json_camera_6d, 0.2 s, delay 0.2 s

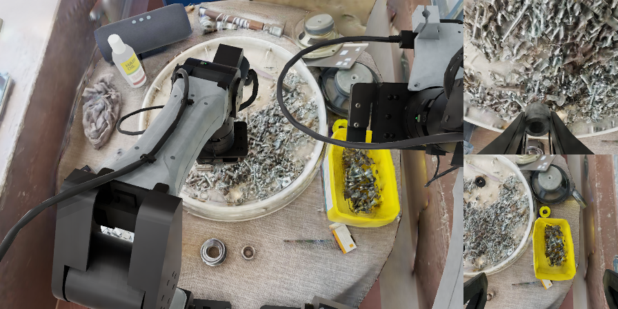R 203 -47 439, 7 -13 99, 100 5 -7, 98. L -23 10 677, 2 41 91, 100 -2 -1, 22. Camera 718, -4 -35 -93
{"right": {"position": [0.203, -0.047, 0.439], "rotation": [0.039, -0.991, -0.130, 0.997, 0.047, -0.065], "gripper": 0.098}, "left": {"position": [-0.023, 0.010, 0.677], "rotation": [-0.013, -0.913, 0.407, 1.000, -0.020, -0.012], "gripper": 0.022}}

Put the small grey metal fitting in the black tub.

{"right": {"position": [0.203, -0.047, 0.439], "rotation": [0.038, -0.991, -0.131, 0.997, 0.047, -0.065], "gripper": 0.098}, "left": {"position": [-0.024, 0.000, 0.665], "rotation": [-0.011, -0.927, 0.375, 0.999, -0.023, -0.028], "gripper": 0.011}}
